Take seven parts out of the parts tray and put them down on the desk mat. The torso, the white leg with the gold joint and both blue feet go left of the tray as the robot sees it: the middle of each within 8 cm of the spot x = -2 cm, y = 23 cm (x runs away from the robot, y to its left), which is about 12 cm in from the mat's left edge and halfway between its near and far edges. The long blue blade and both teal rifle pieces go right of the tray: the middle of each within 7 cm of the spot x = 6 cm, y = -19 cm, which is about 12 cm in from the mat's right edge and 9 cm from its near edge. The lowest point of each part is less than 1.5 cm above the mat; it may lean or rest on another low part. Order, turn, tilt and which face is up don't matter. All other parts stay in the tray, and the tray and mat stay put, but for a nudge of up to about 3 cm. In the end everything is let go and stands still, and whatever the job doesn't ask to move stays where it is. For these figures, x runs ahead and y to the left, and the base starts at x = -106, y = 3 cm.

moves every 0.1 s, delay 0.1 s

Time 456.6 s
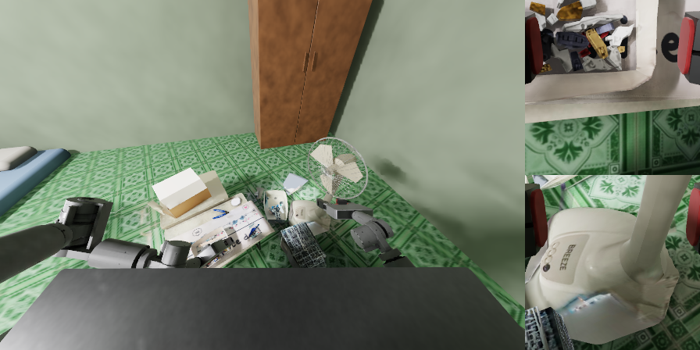C545 R607699390503568573600498498106e612633241 L442722327509587549582466546106e371601291 E500545

L501503501
L501503500
L500502499
L498501498e500496503
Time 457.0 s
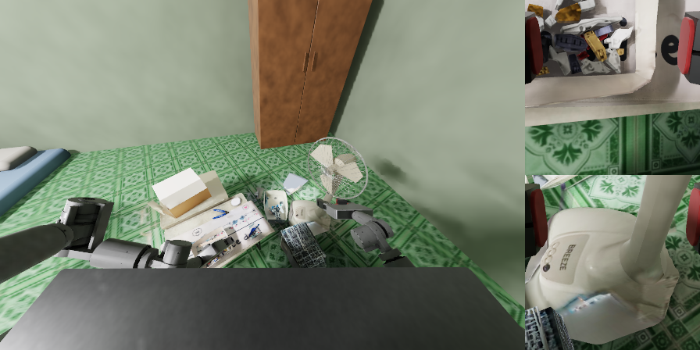C545 R607699390503568573600498498106e612633241 L442723328508587549582466547106e372601291 E500545

L497500498e499495503
L497500498
L497500499
L497500498
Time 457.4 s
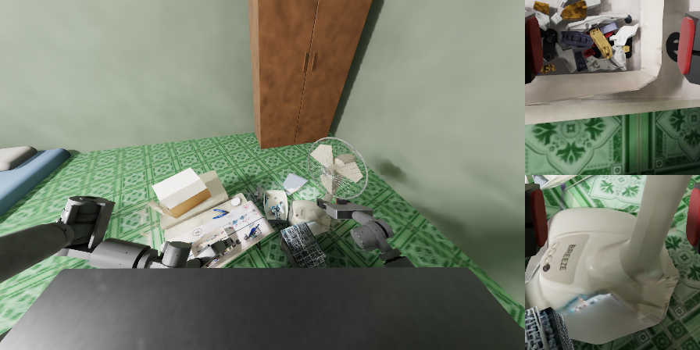C545 R607699390503568573600498498106e612633241 L441723327508587549582466546106e372601292 E500545

L497500498
L497500498
hold
L498500499
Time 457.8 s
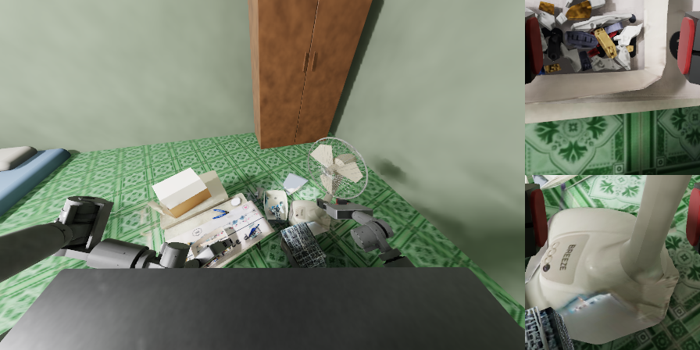C545 R607699390503568573600498498106e612633241 L440723326508587549582466546106e371600291 E500545

L498500499
L497500498
L497500498
L497500498
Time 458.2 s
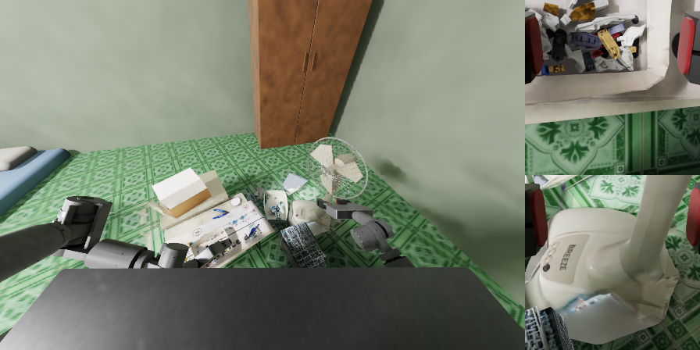C545 R607699390503568573600498498106e612633241 L440723326508587549582466546106e370600291 E500545

L497500498e500496503
L498500499e501496504
L500500500
hold
